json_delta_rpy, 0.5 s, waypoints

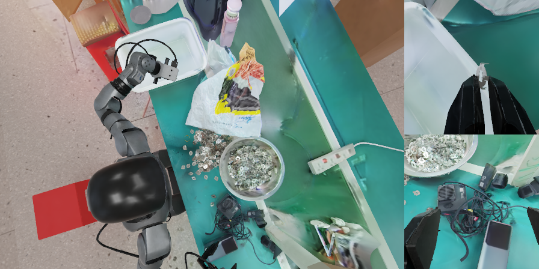R 166 -277 213, 74 32 -59, 40 -92 -1, 80. L 162 410 141, 50 -2 -86, -57 -76 -32, 8. Camera 173 9 875, 5 17 -98, 96 -29 0

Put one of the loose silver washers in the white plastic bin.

{"left": {"position": {"x": 11.4, "y": 125.4, "z": -58.6}, "rotation": {"roll": 4.9, "pitch": -8.1, "yaw": 28.3}, "grip": 0.00}}
